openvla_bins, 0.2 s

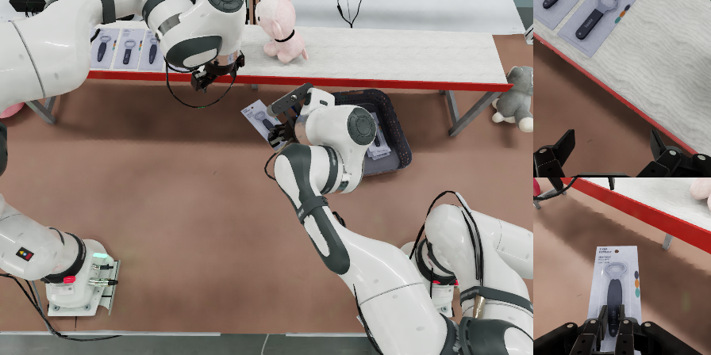R 26 -132 922, -43 -12 90, 77 -56 29, 17. L -137 -267 927, -18 15 97, 82 -52 23, 89. Camera 1075, 2 -40 -92

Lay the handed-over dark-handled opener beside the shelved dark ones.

116 128 116 130 127 125 0 134 138 124 129 124 120 255
